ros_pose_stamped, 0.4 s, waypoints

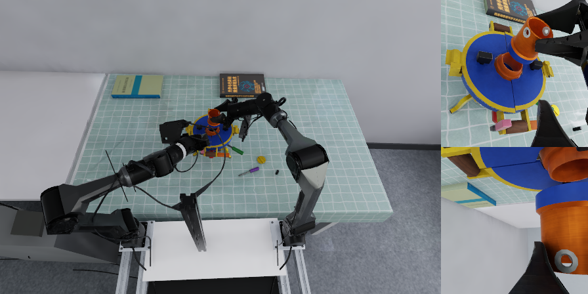R 401 -7 241, 21 83 -52, -97 25 1, 49. L 265 51 283, 73 -44 -53, -20 -88 44, 34. Camera -194 -8 968, 52 -2 -85, -1 -100 2
right_pose: {position: {x: 0.4014, y: -0.0066, z: 0.2407}, orientation: {x: -0.530, y: 0.692, z: 0.304, w: 0.384}}
right_gripper: {position: 0.0487}
left_pose: {position: {x: 0.2645, y: 0.0507, z: 0.2830}, orientation: {x: 0.875, y: 0.002, z: 0.415, w: 0.250}}
left_gripper: {position: 0.0340}

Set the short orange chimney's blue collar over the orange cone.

right_pose: {position: {x: 0.3936, y: 0.0015, z: 0.2289}, orientation: {x: -0.534, y: 0.686, z: 0.309, w: 0.386}}
right_gripper: {position: 0.0062}
left_pose: {position: {x: 0.2644, y: 0.0507, z: 0.2833}, orientation: {x: 0.875, y: 0.002, z: 0.416, w: 0.249}}
left_gripper: {position: 0.0342}
